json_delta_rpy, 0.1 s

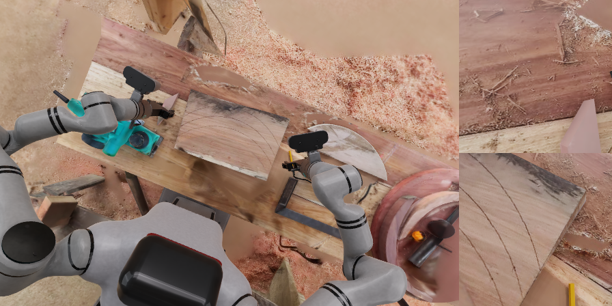R 313 -250 82, 0 0 -100, 57 -82 0, 63. L 302 225 23, 17 -18 -97, -14 -98 15, 44. Camera 322 -4 920, -8 -4 -100, 39 -92 0

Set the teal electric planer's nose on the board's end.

{"right": {"grip": 1.00}, "left": {"grip": 0.71}}
